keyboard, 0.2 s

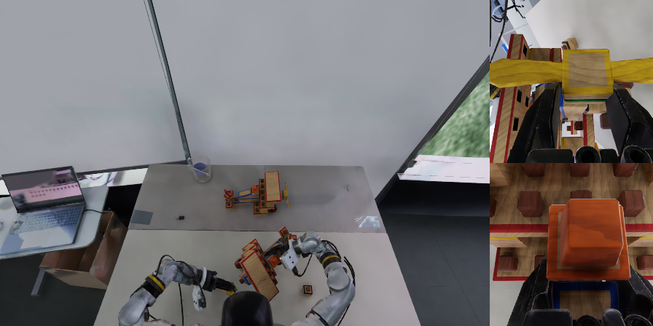R 74 932 344, -83 55 -13, -49 -59 64, 31. L -69 927 250, 84 53 -8, -47 80 38, 31. Camera 1086, -1 76 65, 100 2 0

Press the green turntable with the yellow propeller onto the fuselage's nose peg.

R> x31 L> d6 r1 w2 i1 e1 x31
